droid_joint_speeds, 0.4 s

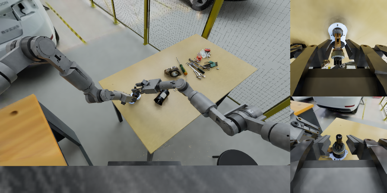R joints 137 -96 -94 -30 61 39 -71, 702 61 114, 38 72 -58, 88 -47 0, 42. L joints 2 87 66 -78 -9 28 29, 662 89 55, 52 -27 -81, 46 89 0, 35. Torso joints 22. Base. Camera 108 -1 869, 57 0 -82, 0 -100 0

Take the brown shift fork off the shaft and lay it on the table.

[0.02, -0.01, 0.00, 0.03, 0.01, -0.02, -0.01, 1.00, 0.01, 0.00, 0.00, 0.03, 0.00, -0.04, 0.00, 1.00, 0.000, 0.000, 0.000, 0.000]
